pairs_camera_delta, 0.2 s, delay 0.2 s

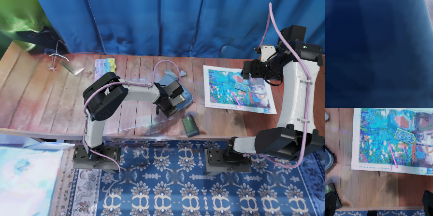R 372 -136 700, -1 3 100, 100 4 1, 90. L 41 16 925, 24 32 92, 57 72 -40, 0. Camera 854, 2 -47 -88

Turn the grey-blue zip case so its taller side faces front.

L: position x=+19 y=-18 z=+2 rotation rx=+3.4 ry=-2.8 rz=-2.8
